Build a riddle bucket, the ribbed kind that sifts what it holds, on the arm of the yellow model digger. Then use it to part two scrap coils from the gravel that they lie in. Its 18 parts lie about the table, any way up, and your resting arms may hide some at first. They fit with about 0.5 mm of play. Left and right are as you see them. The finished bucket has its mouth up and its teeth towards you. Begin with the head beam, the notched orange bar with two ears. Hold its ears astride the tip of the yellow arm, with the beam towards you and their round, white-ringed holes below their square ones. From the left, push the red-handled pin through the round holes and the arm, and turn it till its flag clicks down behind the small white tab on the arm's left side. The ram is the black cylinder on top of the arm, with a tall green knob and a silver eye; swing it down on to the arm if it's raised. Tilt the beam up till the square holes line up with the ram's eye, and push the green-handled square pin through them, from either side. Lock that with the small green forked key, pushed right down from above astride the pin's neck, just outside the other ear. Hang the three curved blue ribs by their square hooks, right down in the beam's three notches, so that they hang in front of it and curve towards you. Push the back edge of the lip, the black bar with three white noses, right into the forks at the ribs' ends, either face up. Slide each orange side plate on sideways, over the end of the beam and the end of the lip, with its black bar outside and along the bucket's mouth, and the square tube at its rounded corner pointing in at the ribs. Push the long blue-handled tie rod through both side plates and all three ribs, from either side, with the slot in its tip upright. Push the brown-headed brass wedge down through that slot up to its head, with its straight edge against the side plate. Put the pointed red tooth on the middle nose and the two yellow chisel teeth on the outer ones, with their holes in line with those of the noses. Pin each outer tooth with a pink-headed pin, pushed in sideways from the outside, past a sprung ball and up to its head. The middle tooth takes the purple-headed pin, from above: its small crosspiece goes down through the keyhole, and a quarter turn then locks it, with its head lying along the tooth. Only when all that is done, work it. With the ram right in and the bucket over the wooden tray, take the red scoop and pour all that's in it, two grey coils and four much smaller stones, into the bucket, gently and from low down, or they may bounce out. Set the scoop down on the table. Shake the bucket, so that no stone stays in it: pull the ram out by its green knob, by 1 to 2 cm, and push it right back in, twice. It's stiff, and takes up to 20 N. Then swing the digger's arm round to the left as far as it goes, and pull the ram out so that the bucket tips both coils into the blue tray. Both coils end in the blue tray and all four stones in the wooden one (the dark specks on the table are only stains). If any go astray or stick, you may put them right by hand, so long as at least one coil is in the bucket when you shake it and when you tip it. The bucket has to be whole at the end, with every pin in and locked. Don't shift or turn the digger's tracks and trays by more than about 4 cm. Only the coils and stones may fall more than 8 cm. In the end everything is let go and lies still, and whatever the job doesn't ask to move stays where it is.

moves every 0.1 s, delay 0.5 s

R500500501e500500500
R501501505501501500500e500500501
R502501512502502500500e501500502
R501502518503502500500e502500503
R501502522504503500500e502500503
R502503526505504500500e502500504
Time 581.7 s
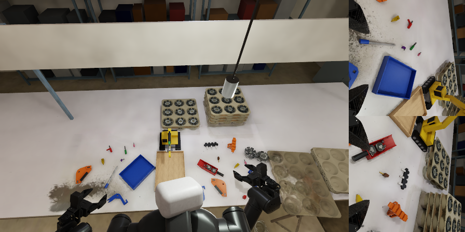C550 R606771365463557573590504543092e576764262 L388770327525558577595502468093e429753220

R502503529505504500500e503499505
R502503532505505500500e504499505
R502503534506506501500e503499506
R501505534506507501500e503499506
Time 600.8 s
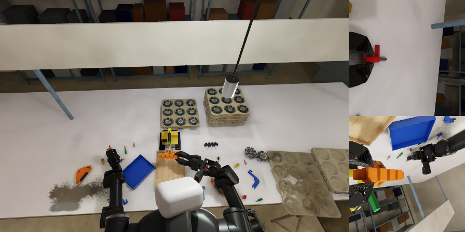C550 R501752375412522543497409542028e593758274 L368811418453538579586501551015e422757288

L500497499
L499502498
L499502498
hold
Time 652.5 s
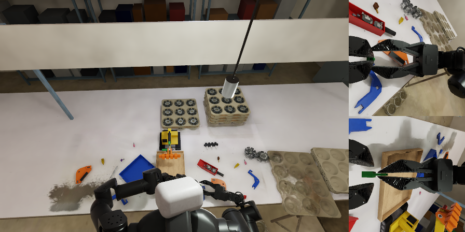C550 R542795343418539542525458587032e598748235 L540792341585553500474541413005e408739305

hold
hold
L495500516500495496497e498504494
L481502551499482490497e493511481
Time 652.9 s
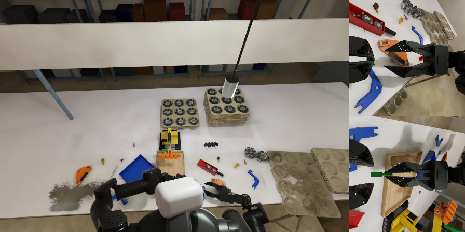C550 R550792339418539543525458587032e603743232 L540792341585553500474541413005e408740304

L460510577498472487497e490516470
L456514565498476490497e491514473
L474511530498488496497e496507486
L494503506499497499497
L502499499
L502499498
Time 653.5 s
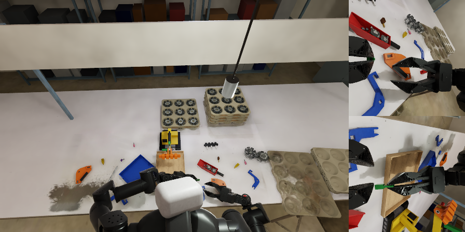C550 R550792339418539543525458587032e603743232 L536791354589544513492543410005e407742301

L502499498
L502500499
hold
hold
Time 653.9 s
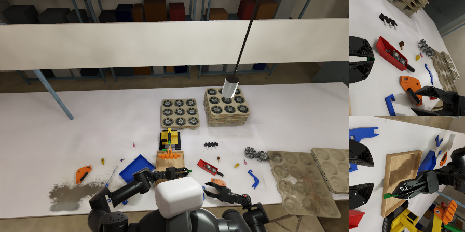C550 R550792339418539543525458587032e603743232 L526795366588540527509542410005e405744295

L502499498
L502499498
L501499498
hold
L509498495497499495497e506507496
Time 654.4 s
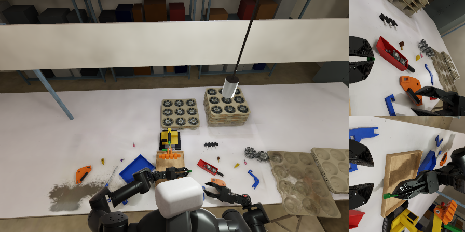C550 R550792339418539543525458587032e603743232 L526795366588540527509542410005e406745295

L528493487489497483497e519521487
L544486480481493470497e535535475
L541485484477488465497e544540464
L526489494477485468497e543534461
L511496501484488478497e530522471
L503500502493494491497e514509486
L500501501498498498497
hold
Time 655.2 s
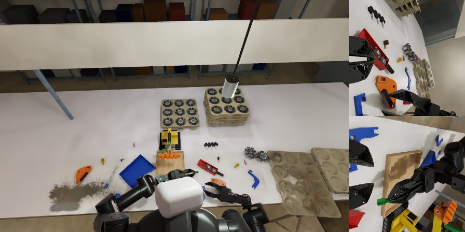C550 R550792339418539543525458587032e603743232 L538789362594517528524521405005e414753289

hold
hold
hold
R499498500e500500500
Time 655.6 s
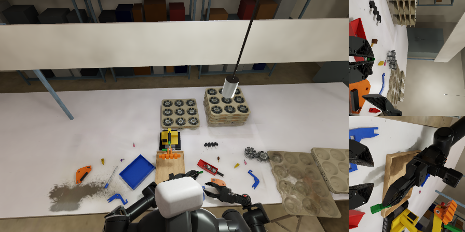C550 R550792339418539543525458587032e603743232 L543787361592499539539497408005e425761280

R497494502500501503500e500500500
R494488504500502507500e500500500
R491483505500503510500e499500499
R489477506500504513500e499500499
R487471507500505516500e499500499
R488468508499505518500e498500499
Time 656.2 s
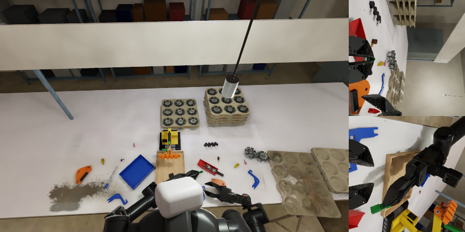C550 R550791339418538543526458587032e603743232 L543787361592498539539496408005e425761280

R489465510498506520500e498501499
R493463512498507523500e498501499
R496462511497507525500e498501498
R500463512495508526500e498500498
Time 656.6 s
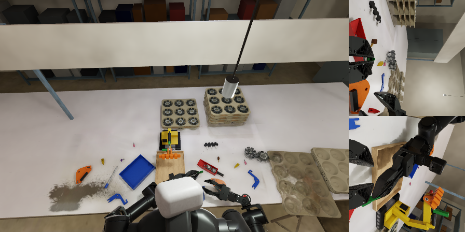C550 R547782342415525547537463585032e603743232 L543787361592498539539496408005e425761280

R504464514493509527500e497500497
R509469514492509529500e497500497
R513474514491509530500e497501498
R516481514489508530500e497500497
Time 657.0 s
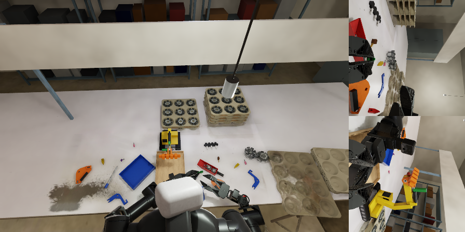C550 R544767346416501555554480582032e602743231 L543787361592498539539496408005e425761280

R518488514488508530500e497500497
R519495514486508531500e497500497
R518504513484507531500e497500497
R517512512484507530500e497500497
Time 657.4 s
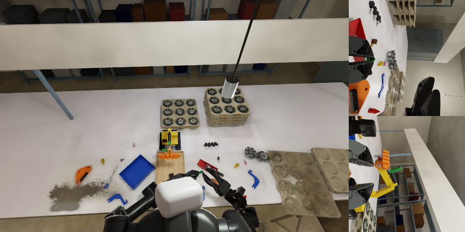C550 R548753353430476567566513574032e601743230 L543787361592498539539496408005e425761280

R514519510483506530500e497500497
R510525507482505529500e497500497
R505529504482504528500e497499496
R501533502482503528500e497500497
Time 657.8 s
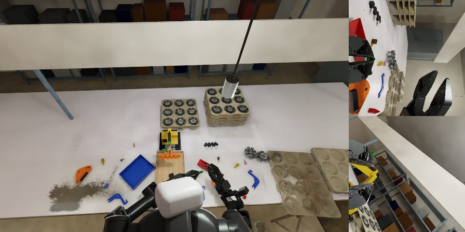C550 R556749359453464580559555559032e600743229 L543787361592498539539496408005e425761280

R495536500482502527500e497500497
R491536497483501525500e497500497
R487535494483500523500e498499497
R484533493484500522500e498499497
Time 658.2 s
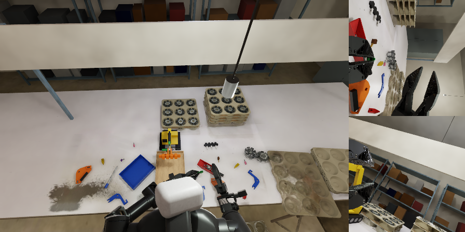C550 R563757364475471592533587536032e599743227 L543787361592498539539496408005e425761280

R482530491486500520500e498500498
R480527491487499518500e498500498
R481523491488499515500e498499498
R483519491490499513500e499500498
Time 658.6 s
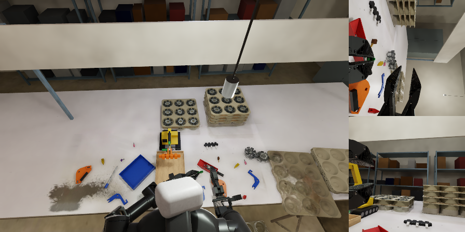C550 R562771364486489598498599511032e598743226 L543787361592498539539496408005e425761280

R485515492492499511500e499500499
R488511494494499508500e499500499
R492506496497500504500e499500500
R496503498e499500500
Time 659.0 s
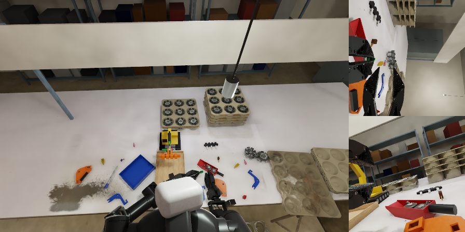C550 R556783360486506599471595490032e598742225 L543787361592498539539496408005e425761280

R498501499
hold
hold
hold
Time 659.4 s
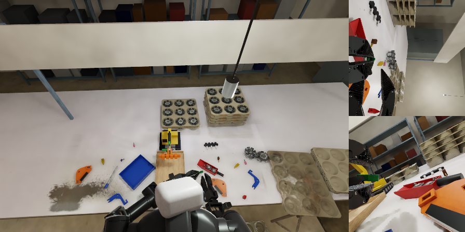C550 R551788358484514598459589481032e597742225 L543787361592498539539496408005e425761280

R499501503
R498502505
R498503506500499499500
R498503506
R498502505
R498501505
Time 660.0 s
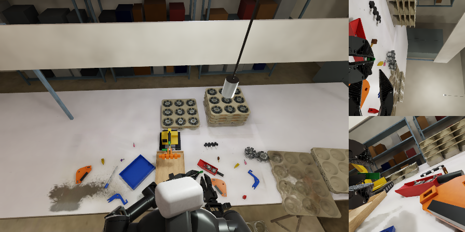C550 R550788357484514598458589481032e597742225 L543787361592498539539496408005e425761280

R499502503500500499500
R499502503
R499502503
R499501504
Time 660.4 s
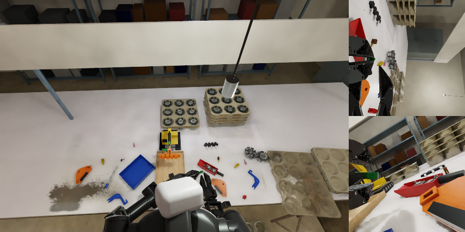C550 R550789360484514598459589481032e597744226 L543787361592498539539496408005e425761280

R499502504
R499502505
R499502505
R499502504
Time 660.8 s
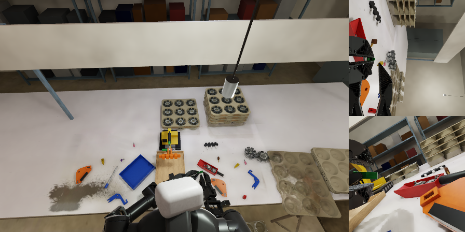C550 R549789361484514598460589481032e596745228 L543787361592498539539496408005e425761280

R499502503
R499502503
R499502503
R499502501
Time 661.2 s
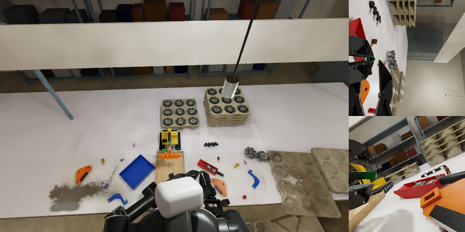C550 R549789363484514598460590481032e596746229 L543787361592498539539496408005e425761280

hold
R500501500499500500468
R500501500499500500468
R500501500500500500477
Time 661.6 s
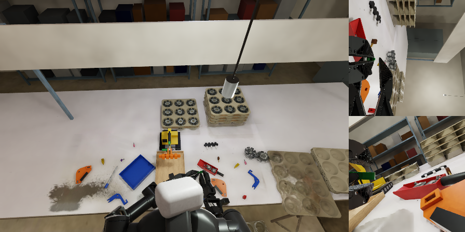C550 R549789364484514598460590481032e596747230 L543787361592498539539496408005e425761280

R500500500500500500486
R500501500500500500486
R500501500500500500486
hold
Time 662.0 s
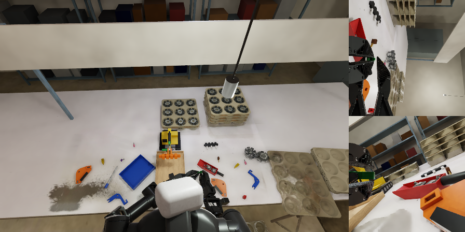C550 R549790364484514598460589480019e595747230 L543787361592498539539496408005e425761280

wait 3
L500501500500500500521
L500500500500500500521
L500500500500500500518
L500499500500500500508
hold
hold
